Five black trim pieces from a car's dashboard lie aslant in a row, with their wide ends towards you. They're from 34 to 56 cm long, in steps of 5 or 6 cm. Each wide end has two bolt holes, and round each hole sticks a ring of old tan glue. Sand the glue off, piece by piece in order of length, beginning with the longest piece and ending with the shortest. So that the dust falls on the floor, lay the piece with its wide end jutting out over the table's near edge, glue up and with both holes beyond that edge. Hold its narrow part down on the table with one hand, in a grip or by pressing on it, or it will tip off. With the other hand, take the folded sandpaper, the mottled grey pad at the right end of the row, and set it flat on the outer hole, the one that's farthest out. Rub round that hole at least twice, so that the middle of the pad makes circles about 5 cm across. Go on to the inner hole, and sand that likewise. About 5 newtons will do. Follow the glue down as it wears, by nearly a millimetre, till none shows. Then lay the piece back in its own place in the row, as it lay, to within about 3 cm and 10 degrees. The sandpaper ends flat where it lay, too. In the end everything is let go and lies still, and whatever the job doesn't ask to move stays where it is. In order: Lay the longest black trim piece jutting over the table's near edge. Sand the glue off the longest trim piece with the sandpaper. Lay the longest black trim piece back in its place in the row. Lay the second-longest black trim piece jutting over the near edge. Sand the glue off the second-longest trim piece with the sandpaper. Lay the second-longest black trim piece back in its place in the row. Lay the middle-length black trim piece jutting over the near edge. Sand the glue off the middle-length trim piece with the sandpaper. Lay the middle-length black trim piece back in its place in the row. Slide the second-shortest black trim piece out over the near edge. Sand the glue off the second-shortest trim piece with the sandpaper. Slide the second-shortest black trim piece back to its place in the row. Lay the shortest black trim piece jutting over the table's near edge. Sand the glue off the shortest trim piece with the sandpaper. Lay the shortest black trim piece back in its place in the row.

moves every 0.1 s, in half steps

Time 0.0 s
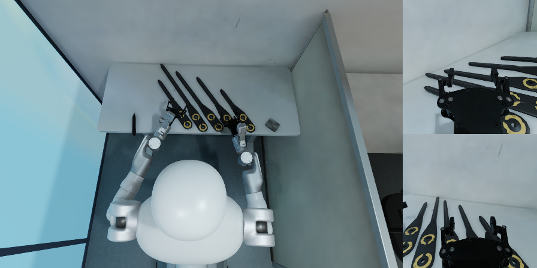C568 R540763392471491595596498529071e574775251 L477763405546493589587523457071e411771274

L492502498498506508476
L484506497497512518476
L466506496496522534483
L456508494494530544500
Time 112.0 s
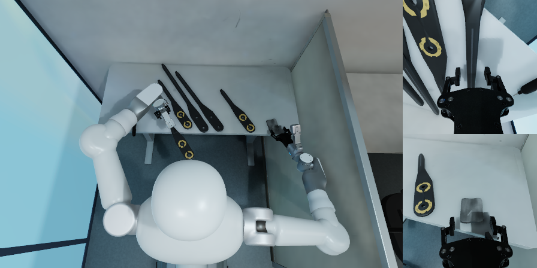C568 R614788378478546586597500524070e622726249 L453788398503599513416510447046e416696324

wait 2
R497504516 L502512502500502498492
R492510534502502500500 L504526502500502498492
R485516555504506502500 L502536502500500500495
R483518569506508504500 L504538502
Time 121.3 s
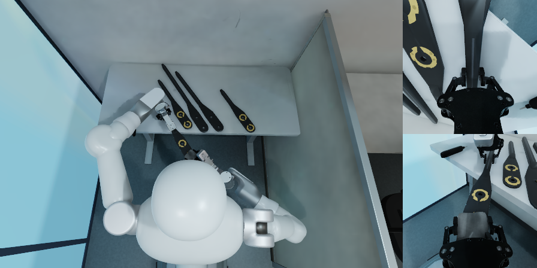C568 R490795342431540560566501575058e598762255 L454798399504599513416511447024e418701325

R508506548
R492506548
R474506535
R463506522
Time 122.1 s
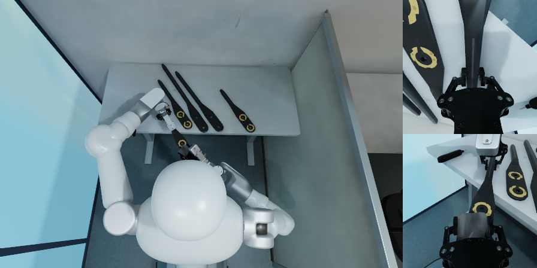C568 R480795348432540561567499575058e590767260 L454798399505599513416511447024e418701325

R498508448
R514508447
R534508462
R543508474
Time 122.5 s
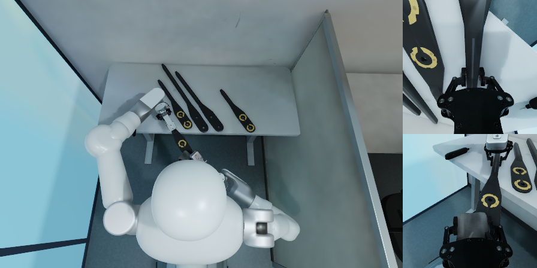C568 R481795340431540561566500575058e593766255 L454798399505599513416511447024e418701325

R550508498
R549508512
R539506530
R528506541
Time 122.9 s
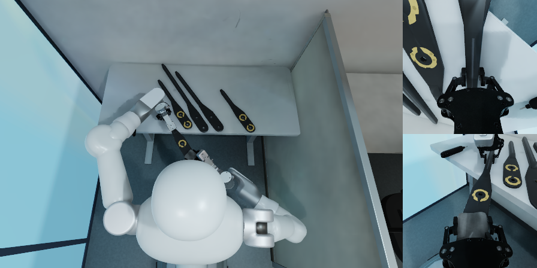C568 R490795342431540560566501575058e598762255 L454798399505599513416511447024e418701325

R510506550
R492508548
R491508528
R500508508
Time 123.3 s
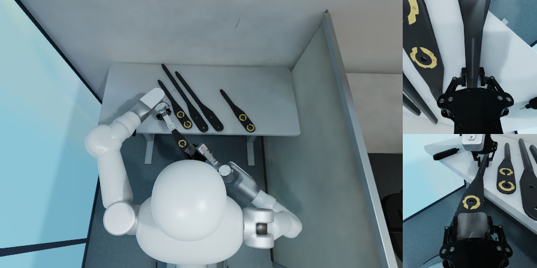C568 R489795350431540561566500575058e596764259 L454798399505599513416511447024e418701325

R504508500
R504508500
R504508500
R504508500
R504506500
R504506500
R502506500
R502506500
R502506500
R502506500
R502506500
R502506500
R502506500
R502506500
R496496504
R488486511
R460488534
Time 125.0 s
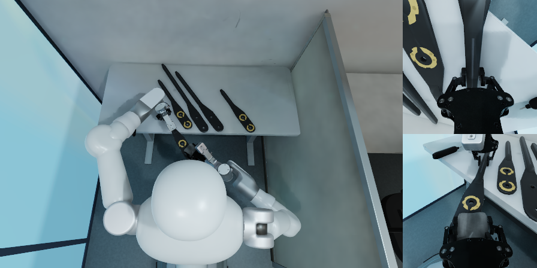C568 R487795351432542560566500575058e594765261 L454798399505599513416511447024e418701325

R435488555
R429488555
R438490549
R463494528
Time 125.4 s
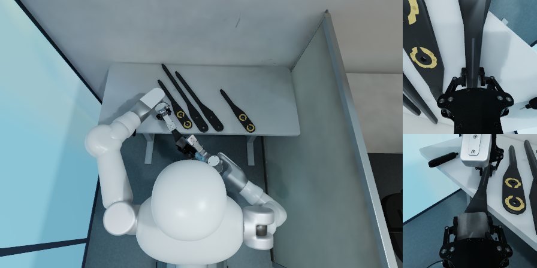C568 R476795361432542560566500575058e583769270 L454798399505599513416511447024e418701325

R484498511
R494502502
R496504502
R500504504
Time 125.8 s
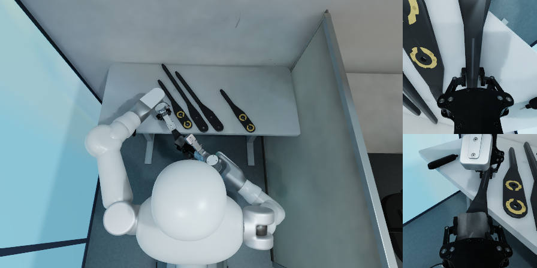C568 R475795362432540561566500575058e582769271 L454798399505599513416511447024e418701325

R504504506
R510504502
R518504497
R517504487
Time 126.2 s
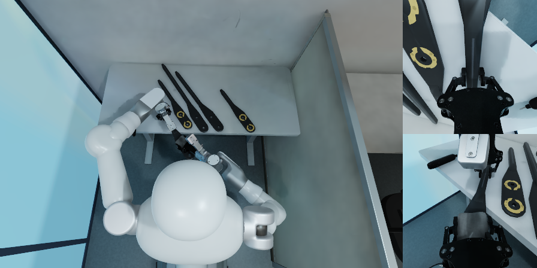C568 R476795362431540561566500575058e583769271 L454798399505599513416511447024e418701325

R511504475
R493504470
R479502469
R459502476
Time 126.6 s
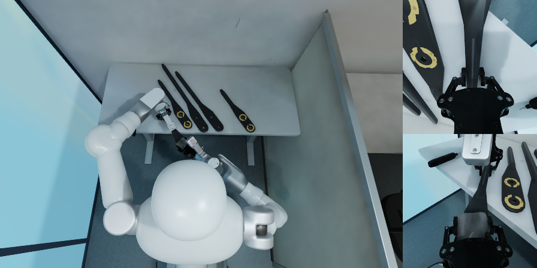C568 R476795359433540562567499574058e583769269 L454798399505599513416511447024e418701325

R447502482
R454502508
R467502528
R490502541
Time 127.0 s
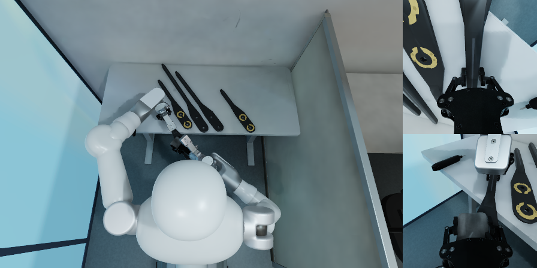C568 R469795361432540561567500575058e577771272 L454798399505599513416511447024e418701325

R506502544
R530502539
R544504532
R553504514
